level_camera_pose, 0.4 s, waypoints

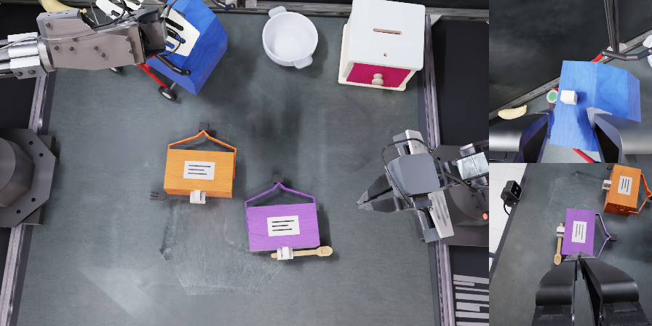R 186 674 120, -70 69 -16, -22 1 98, 0. L -141 671 443, 0 71 71, 87 35 -35, 33. Camera 939, 1 97 26, 100 -1 0
R546669280430569484478501598000 L465668361500571571587535465033

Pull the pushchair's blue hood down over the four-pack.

R547668280430570483478501597000 L465667362500570571587535466034
